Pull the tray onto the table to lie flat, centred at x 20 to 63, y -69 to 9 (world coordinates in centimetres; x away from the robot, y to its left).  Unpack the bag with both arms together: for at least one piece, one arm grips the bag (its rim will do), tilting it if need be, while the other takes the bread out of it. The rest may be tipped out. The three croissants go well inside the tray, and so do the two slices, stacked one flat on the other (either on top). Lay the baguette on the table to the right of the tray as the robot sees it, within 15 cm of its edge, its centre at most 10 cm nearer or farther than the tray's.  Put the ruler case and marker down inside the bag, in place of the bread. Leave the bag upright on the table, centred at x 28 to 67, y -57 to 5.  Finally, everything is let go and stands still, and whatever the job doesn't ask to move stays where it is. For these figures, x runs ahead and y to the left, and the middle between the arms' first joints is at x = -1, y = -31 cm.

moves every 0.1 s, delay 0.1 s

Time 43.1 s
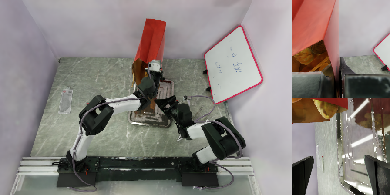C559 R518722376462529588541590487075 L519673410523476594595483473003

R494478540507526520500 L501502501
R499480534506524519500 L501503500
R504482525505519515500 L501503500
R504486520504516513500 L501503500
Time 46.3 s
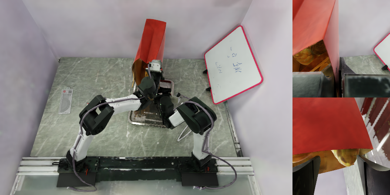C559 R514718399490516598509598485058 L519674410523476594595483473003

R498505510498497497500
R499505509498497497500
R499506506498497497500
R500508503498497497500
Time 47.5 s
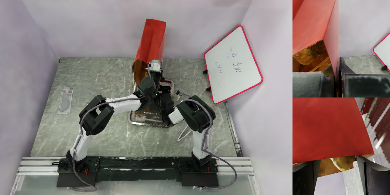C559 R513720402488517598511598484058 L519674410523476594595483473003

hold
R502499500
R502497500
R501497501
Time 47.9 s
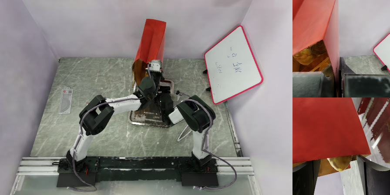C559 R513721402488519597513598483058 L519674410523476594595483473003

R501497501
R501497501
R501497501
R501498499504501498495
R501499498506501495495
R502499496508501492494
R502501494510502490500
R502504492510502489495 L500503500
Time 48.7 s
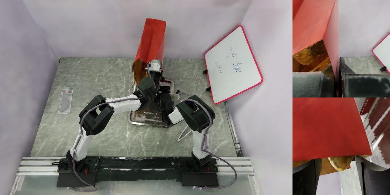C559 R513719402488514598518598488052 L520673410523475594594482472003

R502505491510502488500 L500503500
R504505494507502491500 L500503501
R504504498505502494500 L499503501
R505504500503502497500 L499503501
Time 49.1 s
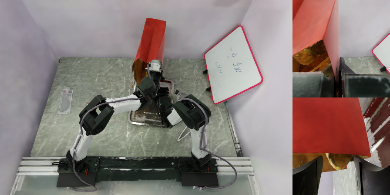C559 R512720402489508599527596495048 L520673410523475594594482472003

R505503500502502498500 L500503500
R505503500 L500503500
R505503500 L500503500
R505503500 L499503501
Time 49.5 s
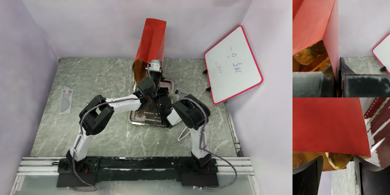C559 R512720402489508599528596496048 L520673410523475594594482472003

R505503500 L499503501
R505503500 L499503501
R504503500 L500503500
R504503500 L500503500
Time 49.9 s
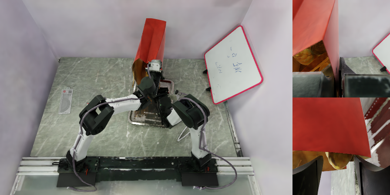C559 R512720402489506599528596497048 L520673410523475594594482472003

R504503500 L500502500
R504502500 L499502501
R504502500 L499501501
R504501500
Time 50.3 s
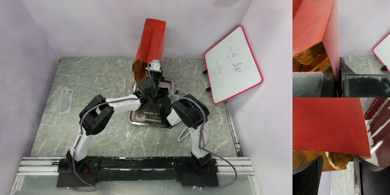C559 R513720402489506599528596497048 L520673410523475594594483472003

R504501500
R503501500
R503501500
R502500500
R502500500
hold
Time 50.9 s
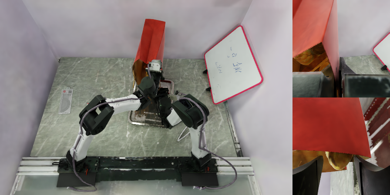C559 R513721402490507599528596497048 L520674410523476594594483472003

hold
R501500500500500500495
R501500500500500500495
R501500500500500501493
R500499501500500501493
R499499501500500501493
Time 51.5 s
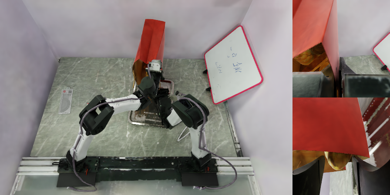C559 R514721402491507599529596496038 L520674410523476594595483472003

R499498501500499501493
R498498501500499501493
R498498501500499501493
R498498501500499501493
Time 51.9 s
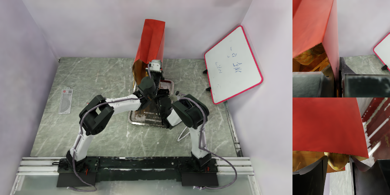C559 R514721402491507599529596496030 L519674410523476594595483472003

R498498501500499501493
R498498501501499501493
R498498500501499501493
R497498500501499501493
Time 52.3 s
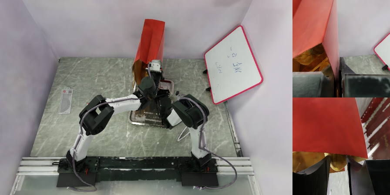C559 R514721402492507599529596495020 L519674410523476594595484473003

R497498500501499501493
R497498500501499501493
R497498500501499501493
R497498500501499501494
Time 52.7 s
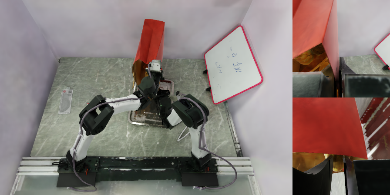C559 R514721402492507599529596495010 L519674410523476594595484473003

R497498500501499501495
R497498500501499500495
R497498500500499500495 L501498499
R497499500 L501498499
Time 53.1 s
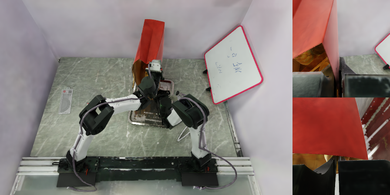C559 R514721402492507599528596496000 L519674410523477595595484473003

R497500500 L500497500
R497500500 L500497500
R497500500 L500497500
R497500499 L501497499
R497500499 L501498499
R498501499 L501497499
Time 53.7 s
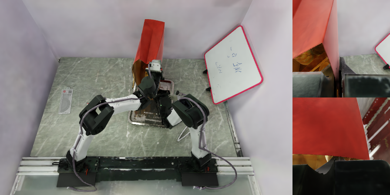C559 R514720402492506599528596496000 L519674410523477595595484473003

R498501499 L500497500
R498502499 L500498500
R498502499 L500497500
R498502499 L501497499
R499501498 L501498499
R499501498 L500498499
R499501498 L500498500
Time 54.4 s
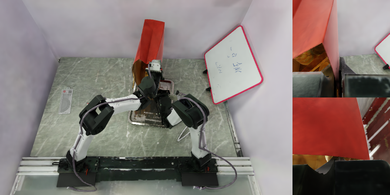C559 R514721402492507599528596496000 L519674410523477595595484473003

R499500498 L500498500
L500498500
L501498499
R498500492500499500520 L501498499
R498500486500499500520 L501498499
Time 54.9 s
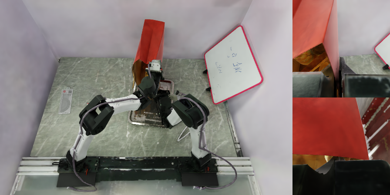C559 R514721402492507599528596496010 L519674410523476595595483473003

R498500484500499500517
R498501483498495499524
R497498486497492499523
R496496488497490499517
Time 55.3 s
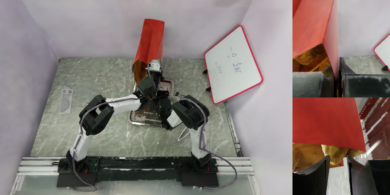C559 R513720398488509599529595495041 L519673410522476594595483473003

R492499487495487498524
R493505487493487497523
R495509487492486495516
R495509488493488496500
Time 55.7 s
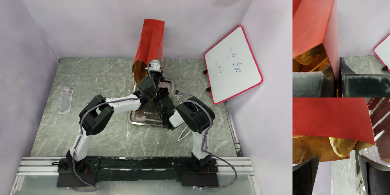C559 R511718397479512597530595495065 L519673410522476594595483473003

R497510490494491496500
R499511492496494497500
R500511493497496497500
R502508495498498498500
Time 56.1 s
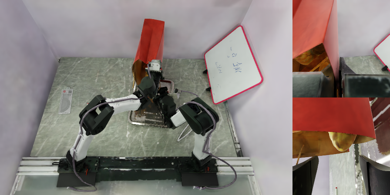C559 R509719395473516595532595493065 L519673410522476594595483473003

R503507495499498498500
R503506496
R502503498
hold
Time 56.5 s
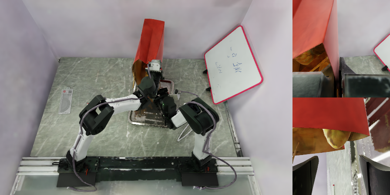C559 R510721394472518594533594492065 L519673410522476594595483473003

R500498500
R500498501
R500498501
R500498501
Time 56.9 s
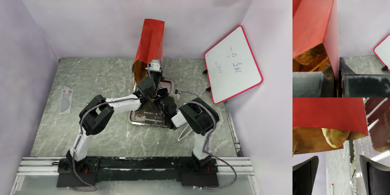C559 R510721394472518594534594493065 L519673410523476594595483473003

hold
hold
hold
hold
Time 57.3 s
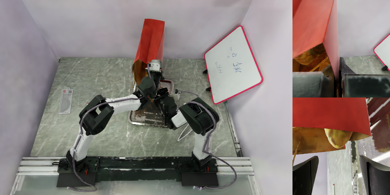C559 R510720394471516594533594494065 L519673410523476594595483473003

R500502500
R500502500
R498504501500494501495 L503499496503500502498
R496505503501487501495 L506497492506499502497
R495506505501481502493 L510496488509499503498
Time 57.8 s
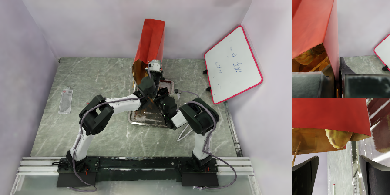C559 R510720394469516594532594495060 L519673410523475594595485473003

R491505504502477502493 L513496484511499502498
R485499504504474503493 L515497481512499502498
R480493504507472503493 L514495481513499501498
R485490505509475502493 L511494483514498500497
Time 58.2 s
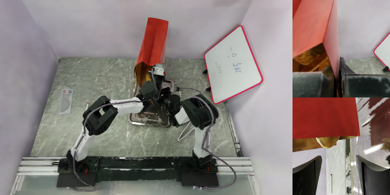C559 R511725396452517586531595499052 L524673406524467591595491471003

R492491505511480501493 L510493485514497499498
R497492504511484500500 L510493486514497499497
R499493505512487500500 L510490486514497498497
R498491505510489500500 L508487487512498497497
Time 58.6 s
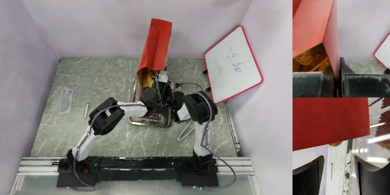C559 R512725398439511579530595510045 L527675403523457587596497473003

R499490506510491501500 L508485489511498497498
R499490506509492501500 L508487491509498497497
R499491505507494501500 L507489493507498498497
R500493506506494500500 L509494493506499499497
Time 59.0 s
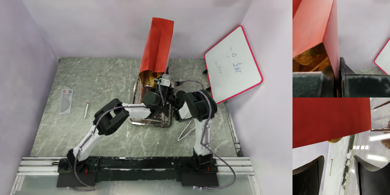C559 R513724399435506576529594517045 L528672401521450584597497474003

R501493506506494500500 L511497493505499500498
R500493507506495500500 L510497494504499500497
R499495506505497500500 L508498494503500500498
R497496504503498500500 L506499495
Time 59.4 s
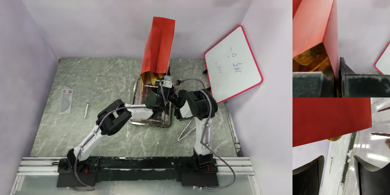C559 R514724399433504574528594520045 L530672401520447583597498476003

R496495503503498500500 L504498496
R496495504503498500500 L504499497
R496495504503498500500 L505499497
R497496504 L505500497
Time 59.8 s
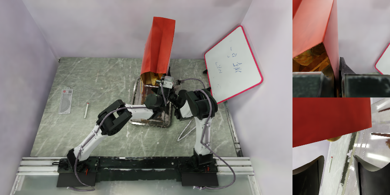C559 R513723400432503573528594522045 L530672400519447582597498476003

R498498502 L504500497
L503500498
hold
hold
